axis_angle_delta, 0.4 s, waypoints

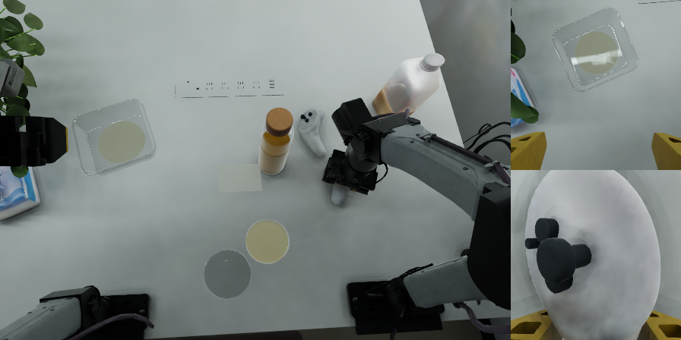R 258 -229 24, -2 0 -100, -37 -93 0, 43. L 262 314 299, 44 -5 -90, -8 -100 2, 71. Camera 47 5 719, 34 -4 -94, -5 -100 3

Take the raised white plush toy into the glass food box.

right position: 0.2 0.1 1.6; rotation: 0.28 -0.96 0.02 0.3; gripper: 0.0
left position: -5.3 -7.7 -1.0; rotation: 0.09 -0.09 -0.99 8.9; gripper: 7.0
